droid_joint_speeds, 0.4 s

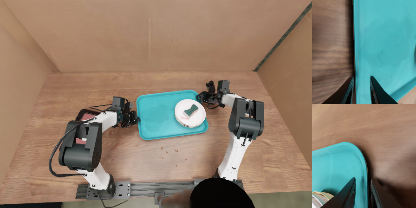R joints -12 131 84 -15 -36 2, 513 -261 19, 49 49 -72, 6 -84 -53, 22. L joints -7 105 52 -17 27 -22, 351 129 38, 25 -50 -83, 10 -84 54, 24. Camera -1 37 847, 50 -2 -87, -3 -100 1

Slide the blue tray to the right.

[0.00, 0.02, 0.00, 0.04, 0.00, 0.01, 1.00, 0.01, 0.01, -0.01, 0.03, 0.00, 0.01, 1.00]
